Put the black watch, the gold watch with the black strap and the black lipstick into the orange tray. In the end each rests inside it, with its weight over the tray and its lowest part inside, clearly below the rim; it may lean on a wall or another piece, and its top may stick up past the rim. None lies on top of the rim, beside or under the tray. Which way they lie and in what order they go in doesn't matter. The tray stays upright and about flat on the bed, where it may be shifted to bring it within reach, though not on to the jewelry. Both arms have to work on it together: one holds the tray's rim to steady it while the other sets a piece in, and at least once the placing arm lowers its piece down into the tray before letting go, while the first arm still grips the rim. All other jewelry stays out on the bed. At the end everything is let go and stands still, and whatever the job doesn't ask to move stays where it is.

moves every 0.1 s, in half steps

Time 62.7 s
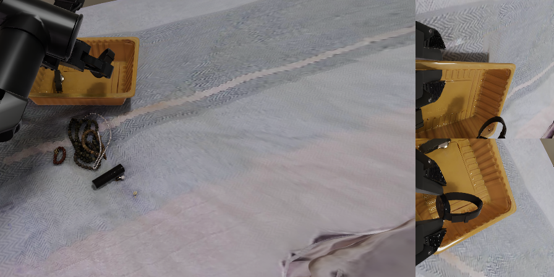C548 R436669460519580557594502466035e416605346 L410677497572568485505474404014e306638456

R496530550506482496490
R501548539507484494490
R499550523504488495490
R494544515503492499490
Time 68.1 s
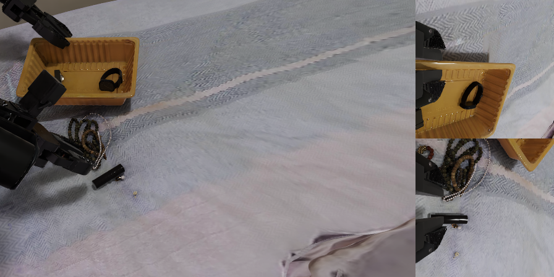C548 R436684403542581540568500427030e403622297 L410677497572568485505474404014e306639456

R500510478500506500500
R501508483500506500500
R503508484
R503504488500504500500
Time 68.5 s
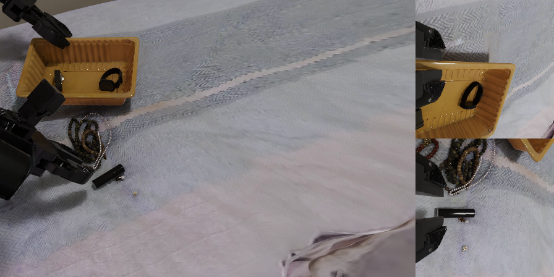C548 R436686399544582538565500424030e401622294 L410677497572568485505474404014e306639456

R503504488
R500504489
R503504488500504500500
R503502493
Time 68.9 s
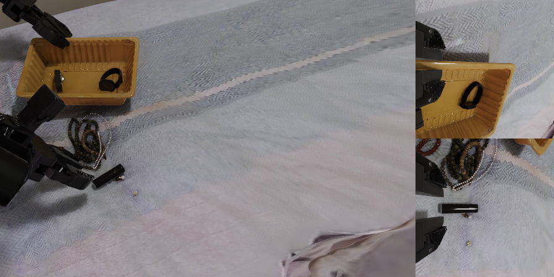C548 R436687397544582537564500423030e400622293 L410677497572568485505474404014e306639456

R502502496
hold
hold
hold
R512514507504500502500
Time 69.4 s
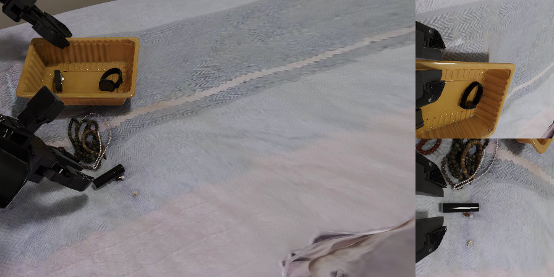C548 R436688397544582536564500423030e400622292 L410677497572568485505474404014e306639456

R522532514505498504500
R528542512502498505500
R527540514503498503500
R521532511
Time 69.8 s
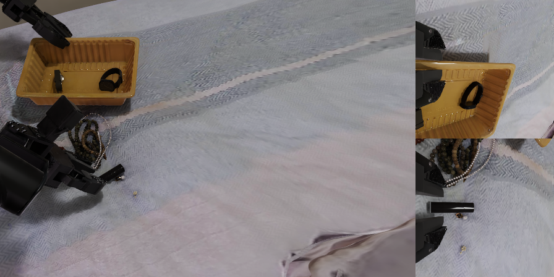C548 R441695400541582540565505424030e400623295 L410677497572568485505474404014e306639456

R516528509
R512524512
R511524511
R506514507499500502470
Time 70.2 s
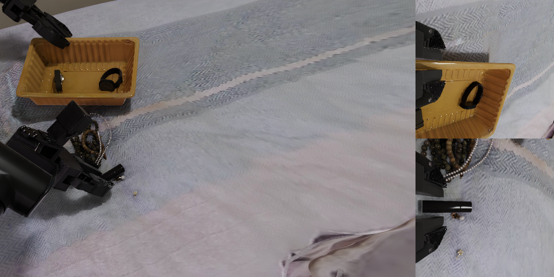C548 R443700402541582540565505424026e401624298 L410677497572568485505474404014e306639456

R504504502499500502470
R502500501500500500479
R500502500500500500483
R500502500500500500483
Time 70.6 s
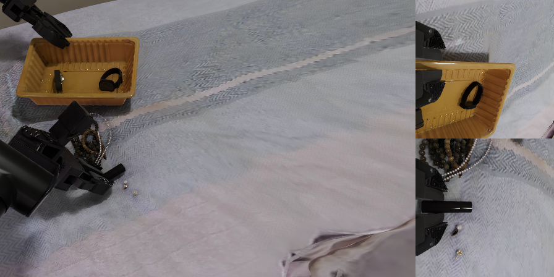C548 R444700402541582540565505424018e401624298 L410677497572568485505474404014e306639456

R500502500500500500483
R500488500
R500474500
R502452501
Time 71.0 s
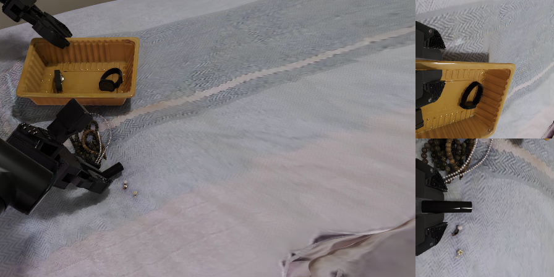C548 R443697402540582540565505424018e401624298 L410677497572568485505474404014e306639456

R506438502
R505440504e503496499
R505448504e500500500
R501472503
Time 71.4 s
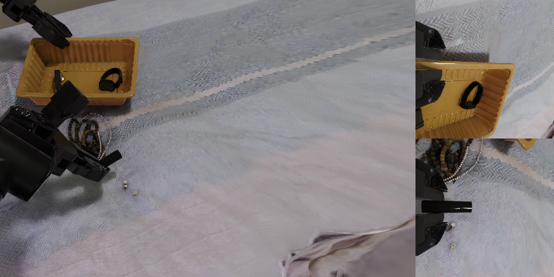C548 R444687402541582540565505424018e402623297 L410677497572568485505474404014e306639456

R501490503
hold
hold
R492488525500490500490
R483476549501482498490
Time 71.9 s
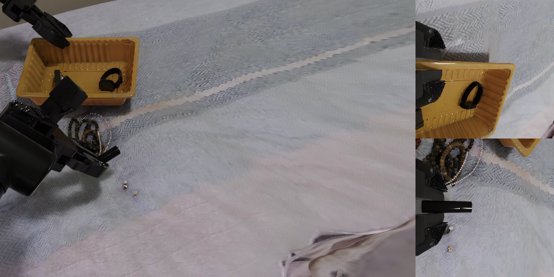C548 R442685405539582542568505427018e403622299 L410677497572568485505474404014e306639456

R481468566501478498490
R479470565499476497490
R482468564499476497490
R490480539499486497490
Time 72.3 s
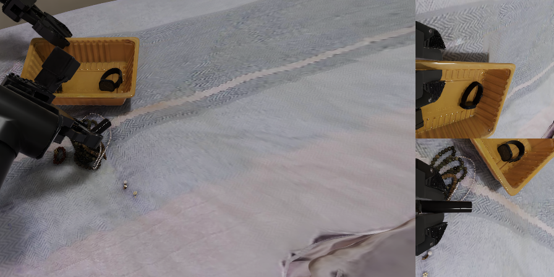C548 R438680417533582547578504438018e408621308 L410677497572568485505474404014e306639456

R490482539500486500490e509498536
R483482551498480499490
R483470567501478498490
R483474565499476497490
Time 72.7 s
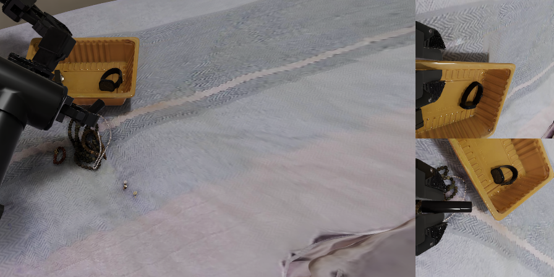C548 R434675429526582552587504451018e411619319 L410677497572568485505474404014e306639456

R482478564499476497490
R482478564499478497490
R482484564499478497490
R481488566499478497490
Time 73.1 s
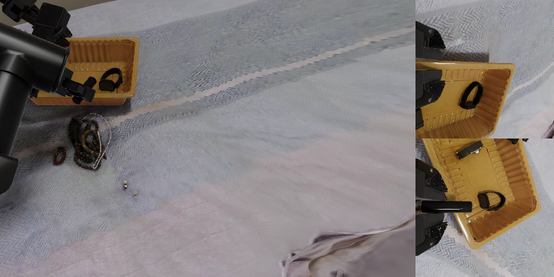C548 R429671443518581556594503466018e414614330 L410677497572568485505474404014e306639456

R479490565499478497490
R488494538498486499490
R490500539498484499490
R486506555497478497490
